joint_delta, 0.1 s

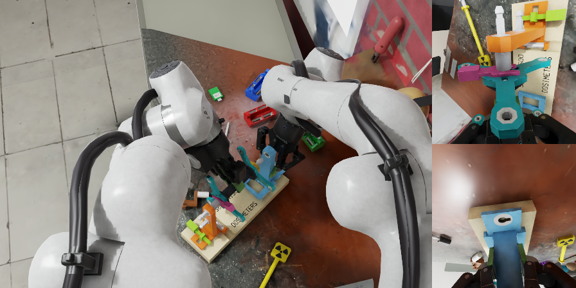R joints -13 33 5 -105 22 116 39, 560 -219 71, -27 42 -86, -85 -53 1, 35. L joints -28 28 5 -100 -32 109 -133, 495 -113 155, -41 -34 -85, 69 50 -53, 22. Camera 2 62 1208, 50 -13 -86, -25 -97 0

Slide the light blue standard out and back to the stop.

R503493502485504511502465 L500500500500500500500478
